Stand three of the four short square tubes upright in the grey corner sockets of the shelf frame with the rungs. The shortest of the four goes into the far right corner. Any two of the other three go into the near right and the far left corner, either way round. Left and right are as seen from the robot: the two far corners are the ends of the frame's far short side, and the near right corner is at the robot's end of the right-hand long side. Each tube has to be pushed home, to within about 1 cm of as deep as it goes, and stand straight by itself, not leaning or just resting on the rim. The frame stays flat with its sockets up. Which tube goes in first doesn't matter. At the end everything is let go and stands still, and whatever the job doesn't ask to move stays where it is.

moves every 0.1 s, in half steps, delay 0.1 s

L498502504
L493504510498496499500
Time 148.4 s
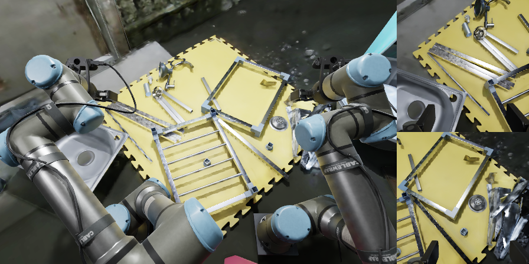C558 R594658380500588548600500500087 L413660380502588548600499497088

L486510522496494498500
L480516535492490499500
L474520550490486498500
L472528564489482500500
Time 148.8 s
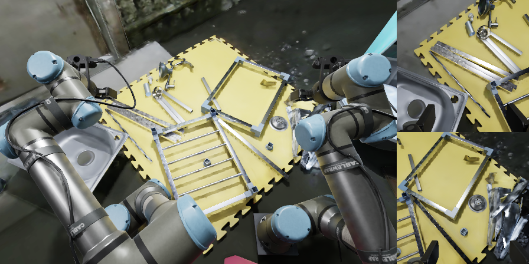C558 R594658380500588548600500500087 L410662386500590544600498503088

L471536579489478500500
L476546594488476501500
L482556606490474502500
L490568616491472505500
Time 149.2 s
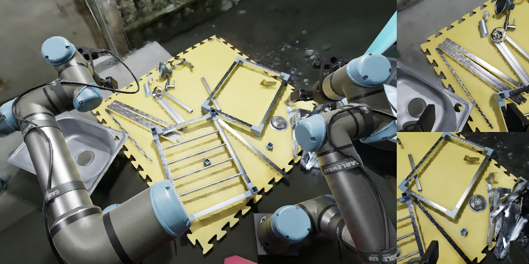C558 R594658380500588548600500500087 L405671402494593537598499518088

L503578626492470508500
L517588634494468508500
L535600638498468510500
L551610636502468510500
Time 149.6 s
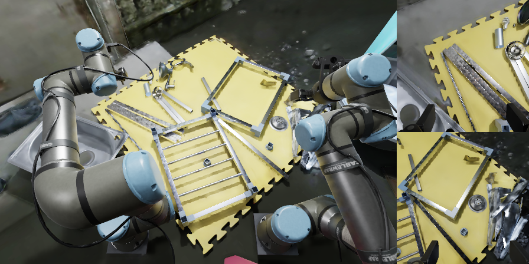C558 R594658380500588548600500500087 L407687426483593531593505537088

L568618633506468511500
L583622624510468513500
L596628613511470514500
L607630600514472513500
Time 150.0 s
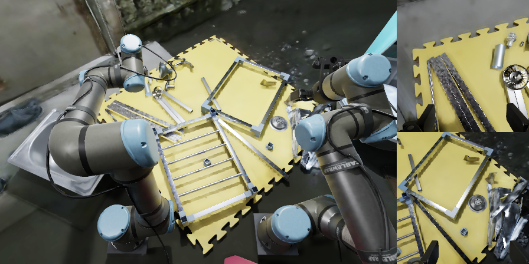C558 R594658380500588548600500500087 L422709449469590531583510555088

L611630584517474512500
L614626568519476511500
L612620552520478509500
L607610539521480507500
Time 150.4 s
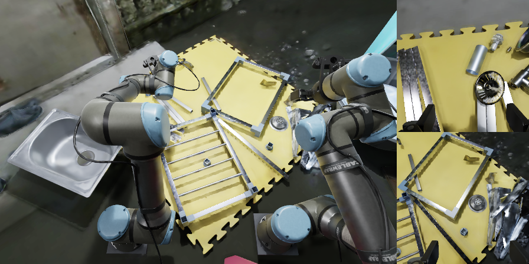C558 R594658380500588548600500500087 L440730461459585534574509567088

L600600527519482506500
L587586517517486505500
L570570509514490502500
L550550505511494500500
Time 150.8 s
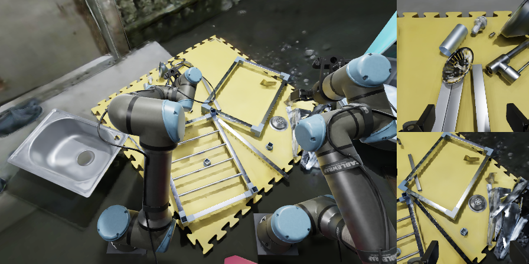C558 R594658380500588548600500500087 L458749466451578539565502576088

L531530503506496501500
L514512502
L504504502
hold
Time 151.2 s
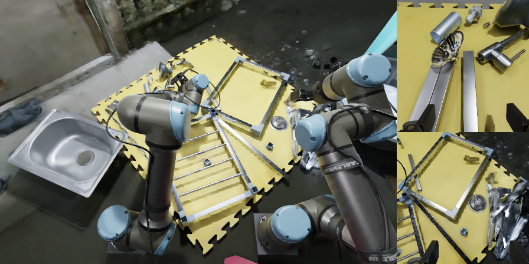C558 R594658380500588548600500500087 L462753466451577541564500577088

hold
hold
L500506500500500500460
L499512502500500500460
L499516502500500500460
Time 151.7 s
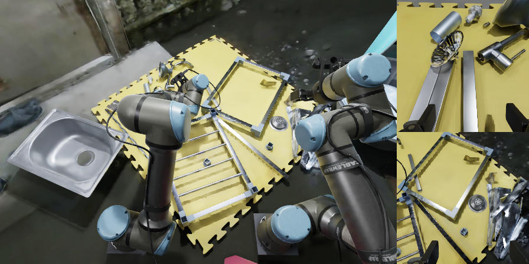C558 R594658380500588548600500500087 L462754466451577541564500577070

L499516502500500500472
L499510502500500500488
L499510502
L497510501
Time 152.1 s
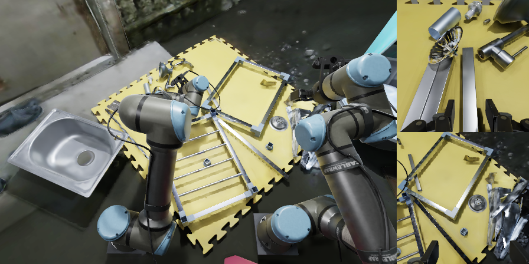C558 R594658380500588548600500500087 L462756466451577541564500577042

L499512502
L499508502
L500508500
L500506500
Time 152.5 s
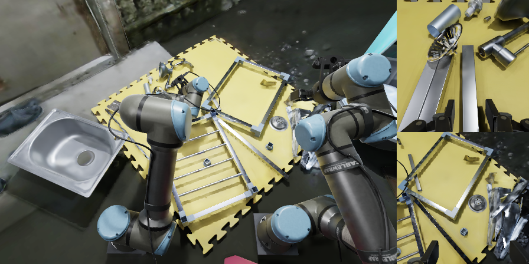C558 R594658380500588548600500500087 L462758466451577541564501577042

L500508500
L500510500
L498510499
L498508499
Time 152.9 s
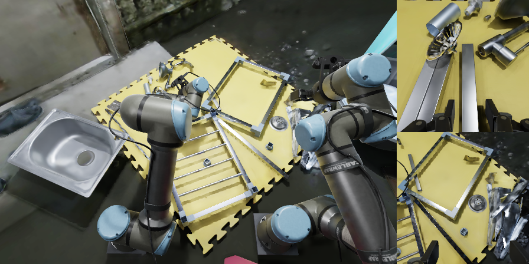C558 R594658380500588548600500500087 L462759467451577541564500577042

L498506499
L501506498
L501506498
L501508498
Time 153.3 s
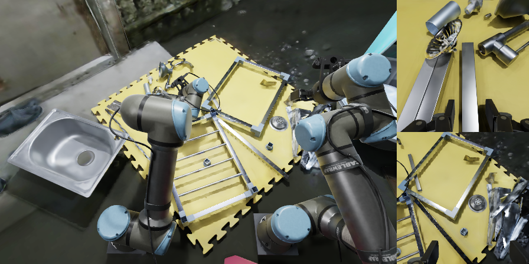C558 R594658380500588548600500500087 L462760467451577541564500577042

L500508500
L500508500
L500506500
L500504500
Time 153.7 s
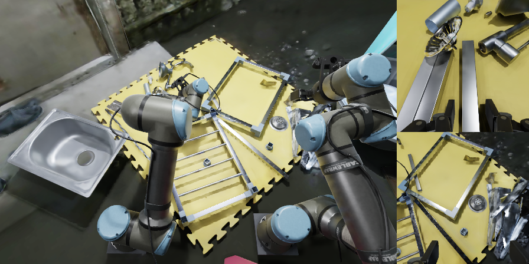C558 R594658380500588548600500500087 L462761466451577541564500577042

L500504500
L500506500
L500506500
L500504500500500500460
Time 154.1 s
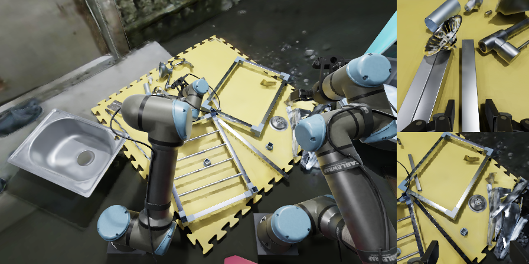C558 R594658380500588548600500500087 L462762467451577541564500577042

L500502500500500500460
L500500500500500500460
L498500499500500500475
L499500497500500500480
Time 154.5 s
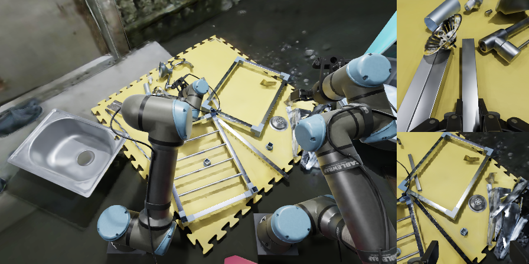C558 R594658380500588548600500500087 L462762467451577541564500577021

L501500498500500500480
L501500498500500500480
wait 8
L503470497
L506442496501498498490
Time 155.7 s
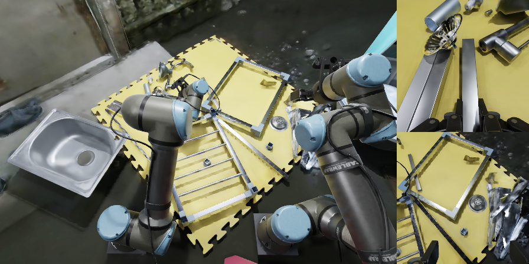C558 R594658380500588548600500500087 L462762466451577541564500577021

L525414487504494486490
L545410478504488476490
L563404467507484466490
L569404463505480463490
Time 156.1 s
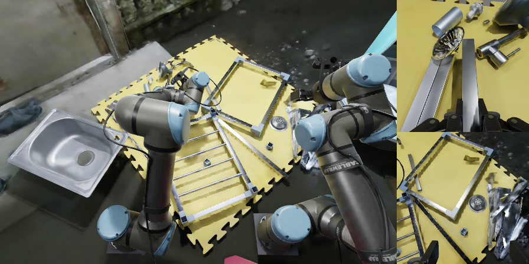C558 R594658380500588548600500500087 L469746462458582539558492581021

L571400464506480461490
L572400462506480461490
L571400464507480464490
L571402464507480464490
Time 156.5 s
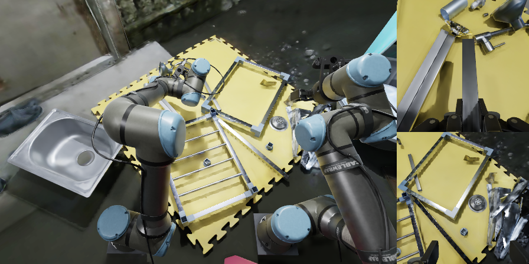C558 R594658380500588548600500500087 L480731456472588537545478586021

L570404465505482463490
L571400464506482461490
L547432477504488476490
L521468492502494490490
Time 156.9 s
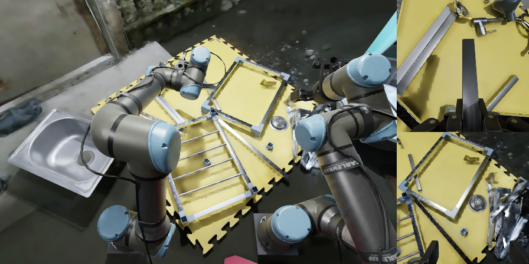C558 R594658380500588548600500500087 L492715449488592538529467590021

L501496503
hold
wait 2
L507500499502496495490
L528506491503490477490
